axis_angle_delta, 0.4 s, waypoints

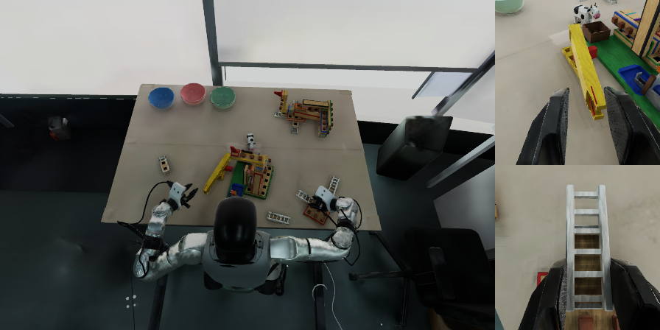R 250 -295 59, 37 62 -69, 86 -51 0, 31. L 256 198 133, 79 -54 -30, -57 -82 1, 27. Camera -180 -18 1139, 48 0 -88, 4 -100 2

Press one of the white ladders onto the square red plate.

right position: -0.2 0.0 -0.7; rotation: -0.74 0.57 0.35 1.8; gripper: 0.0
left position: 0.0 0.0 0.1; gripper: 2.8
